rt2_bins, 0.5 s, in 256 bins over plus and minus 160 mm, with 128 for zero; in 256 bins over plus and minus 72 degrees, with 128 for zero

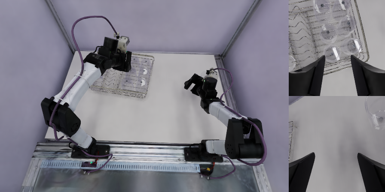R 381 -268 116, 89 5 -45, -16 -90 -41, 89. L 403 126 254, 68 -35 -65, -38 -92 10, 51. Camera -150 14 889, 50 1 -87, 3 -100 1

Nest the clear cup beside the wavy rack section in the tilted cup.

0 128 128 128 128 128 128 1 125 130 66 135 117 118 22
